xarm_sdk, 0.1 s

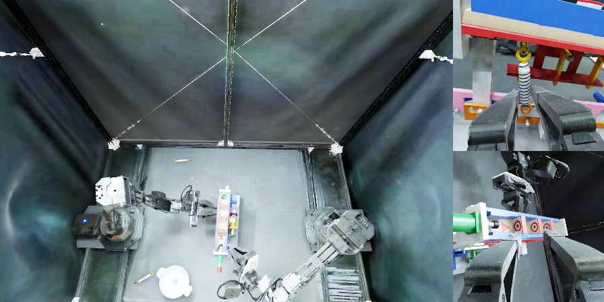R -116 -16 275, 69 62 -36, 56 -15 82, 22. L 53 34 136, -6 -100 0, -99 6 13, 10. Camera -219 19 1244, 45 -2 -89, 1 -100 2
right.set_servo_cartesian([-115.6, -16.5, 274.6, 113.9, -26.8, 120.7])
right.set_gripper_position(300)
left.set_servo_cartesian([53.0, 33.6, 135.7, 90.4, -82.6, -3.7])
left.set_gripper_position(137)

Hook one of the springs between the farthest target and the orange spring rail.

right.set_servo_cartesian([-115.5, -16.5, 274.5, 113.9, -26.8, 120.7])
right.set_gripper_position(290)
left.set_servo_cartesian([53.0, 31.7, 135.8, 90.0, -82.9, -3.4])
left.set_gripper_position(0)
